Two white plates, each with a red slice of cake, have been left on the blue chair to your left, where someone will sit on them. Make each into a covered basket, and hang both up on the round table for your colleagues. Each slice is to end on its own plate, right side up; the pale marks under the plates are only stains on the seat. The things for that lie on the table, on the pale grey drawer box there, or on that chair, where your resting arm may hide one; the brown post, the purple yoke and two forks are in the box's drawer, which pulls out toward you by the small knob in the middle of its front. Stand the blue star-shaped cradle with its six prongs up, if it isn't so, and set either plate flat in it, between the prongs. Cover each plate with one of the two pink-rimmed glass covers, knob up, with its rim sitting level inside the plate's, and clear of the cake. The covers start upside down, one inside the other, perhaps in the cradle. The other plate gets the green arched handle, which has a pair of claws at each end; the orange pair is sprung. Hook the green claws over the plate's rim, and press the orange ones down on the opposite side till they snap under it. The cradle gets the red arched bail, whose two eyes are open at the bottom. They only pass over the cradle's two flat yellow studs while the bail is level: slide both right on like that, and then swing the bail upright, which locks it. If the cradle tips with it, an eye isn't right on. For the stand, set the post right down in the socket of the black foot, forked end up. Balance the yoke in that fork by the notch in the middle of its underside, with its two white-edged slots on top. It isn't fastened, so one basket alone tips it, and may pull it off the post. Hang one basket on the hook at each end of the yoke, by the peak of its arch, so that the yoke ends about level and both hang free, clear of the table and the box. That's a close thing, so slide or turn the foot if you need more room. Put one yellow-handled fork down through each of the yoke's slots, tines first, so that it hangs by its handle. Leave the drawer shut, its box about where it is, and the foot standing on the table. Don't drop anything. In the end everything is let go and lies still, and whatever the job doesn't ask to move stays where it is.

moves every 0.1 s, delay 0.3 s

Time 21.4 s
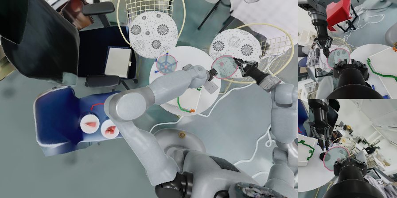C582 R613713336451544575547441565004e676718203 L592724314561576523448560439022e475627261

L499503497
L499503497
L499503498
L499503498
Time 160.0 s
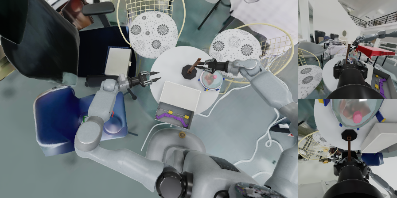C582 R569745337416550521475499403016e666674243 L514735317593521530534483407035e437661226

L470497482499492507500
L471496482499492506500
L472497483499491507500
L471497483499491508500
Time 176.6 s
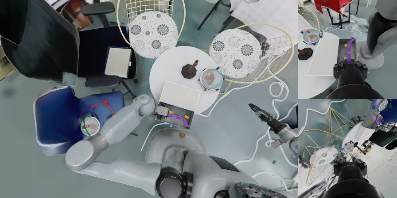C582 R646735274453550573422439492031e700654142 L530761259549586487471502404019e432661213

L505487524514500496490
L508484529517499495490
L508484528517500495490
L508484528517500495490
L508484529518499494490
L509484528517500494490
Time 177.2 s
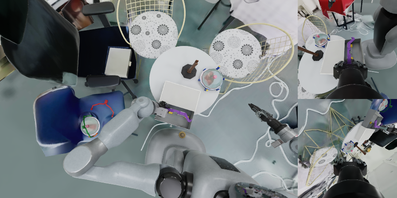C582 R646735274453550573422439492031e700654142 L532757269553585504472522406019e431661208

L509485527516500495490
L509485528516499495490
L509485528516499494490
L509486528516500494490
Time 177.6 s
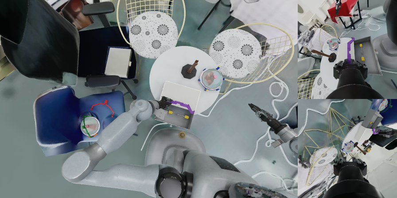C582 R646735274453550573422439492031e700654142 L535750282560576525475547415019e431661203

L509487529516499495490
L506493517509500497490
L507493517508500497490
L509488528514499496490
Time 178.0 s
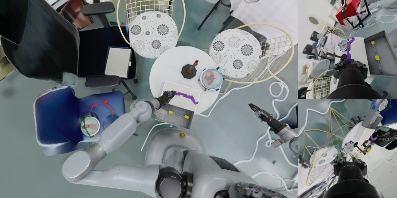C582 R646735274453550573422439492031e700654142 L539743294565562544482569430019e431661204

L508493519510500498490
L507494518508500498490
L510488527513499496490
L508492521510500497490
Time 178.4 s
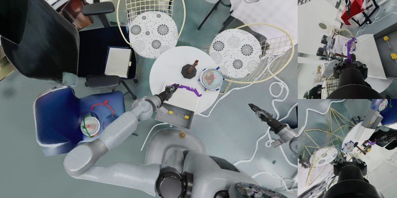C582 R646735274453550573422439492031e700654142 L543738303568550553486580442019e432661209

L508493520509500498490
L511488528513499497490
L510492522510500497490
L509493521510500498490
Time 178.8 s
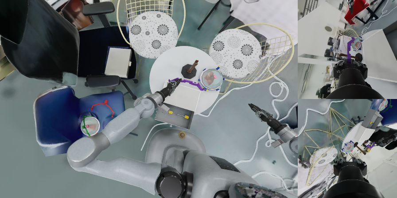C582 R646735274453550573422439492031e700654142 L546734312570538561490589455019e433661216

L511488528513499497490e514498532
L511491523510499498490e513498530
L510494523510499499490
L511492524511499498490
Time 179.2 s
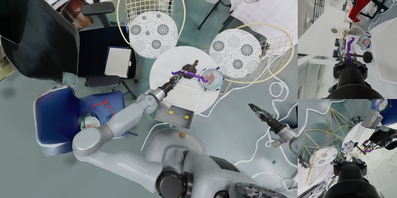C582 R646735274453550573422439492031e700654142 L551728322571524567495596471019e437662226

L511493522509500499490
L506494517507500499490
L505500514505499499490
L505506511504499500490
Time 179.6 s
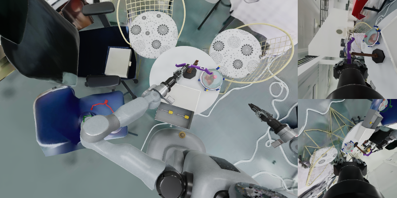C582 R646735274453550573422439492031e700654142 L556725332570511570499599486019e443663238

L505505509504500500490e513499517
L503504509503500500490e511497515
L503505507502500501490
L502503506503500500490
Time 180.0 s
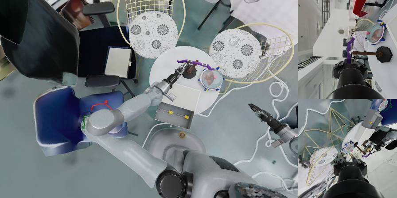C582 R646735274453550573422439492031e700654142 L558725337570505571500600493019e447665244

L503503505
L503504506502500500490
L503501506
L502501503e507497508
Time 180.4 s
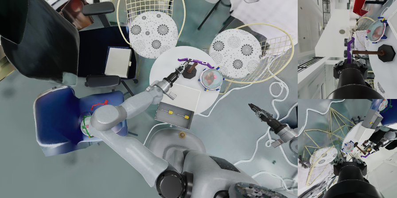C582 R646735274453550573422439492031e700654142 L559727339570503572500600496019e450665248

L501499502e505495506
hold
hold
hold
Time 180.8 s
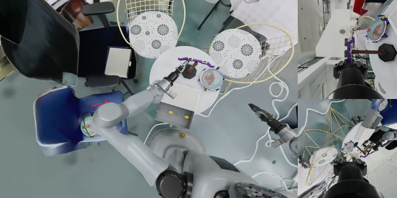C582 R646735274453550573422439492031e700654142 L560727341570502572500600498019e452665250

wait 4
L501507500502500500490
L501512500
L501516499501500500490
L500509500
L500508500e508497509
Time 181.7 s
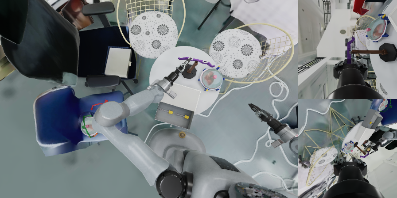C582 R646735274453550573422439492031e700654142 L560728341570500572501600499019e454665252

L499506500e509495509
L500508499
L499508500
L500507500
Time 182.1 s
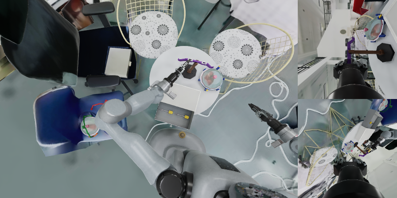C582 R646735274453550573422439492031e700654142 L560732341570499572501600500019e456666254

L500507500
L500504500e506498506
L499502500e505497505
hold
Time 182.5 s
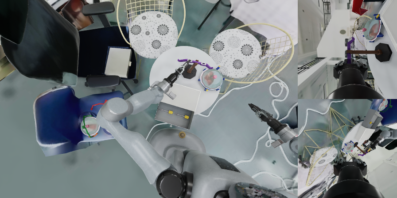C582 R646735274453550573422439492031e700654142 L560735341570499572501600500019e458667256

hold
hold
hold
L500501500501500500516
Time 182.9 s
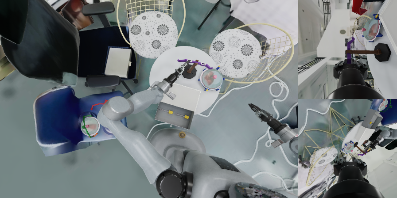C582 R646735274453550573422439492031e700654142 L560736341570499572501600500019e459666257

L500500500501500500516
L491501490500500500513
L481501479500500500505
L471504477496498500500
L470504479493497499500e480487480
L473503480492496498500e482488479
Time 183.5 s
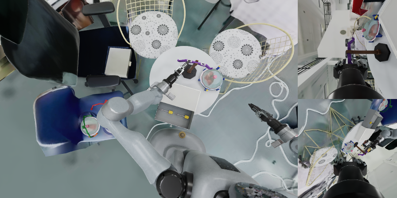C582 R646735274453550573422438492031e700654142 L558735339570498571501600502033e458665256

L472506481490495498500
L470507482488494498500
L472505485490494498500
L474505484490494497500
